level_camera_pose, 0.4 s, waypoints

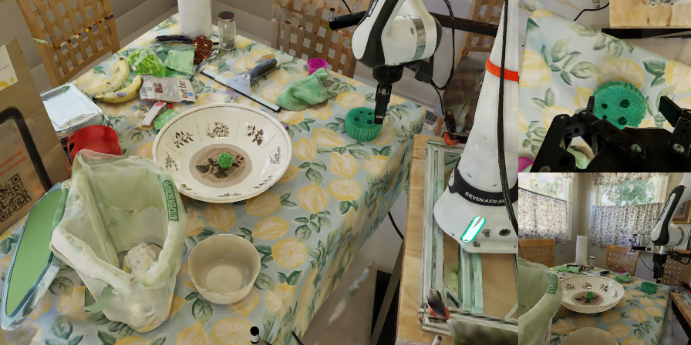R 315 907 1086, 3 100 -2, -25 -1 -97, 87. Camera 977, 1 72 69, 100 -1 0
R579727521503600498475499403087

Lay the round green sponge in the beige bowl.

R579739524503600499481500402088
